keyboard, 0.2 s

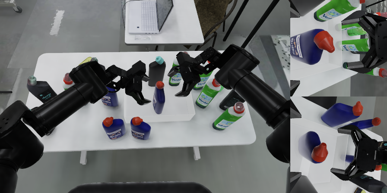R 131 652 400, -64 75 -15, -23 0 97, 97. L 43 683 390, 78 63 2, 3 0 -100, 107. Camera 851, 2 88 47, 100 -2 0

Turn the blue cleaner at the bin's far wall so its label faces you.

R> x1 L> a3 f5 j1
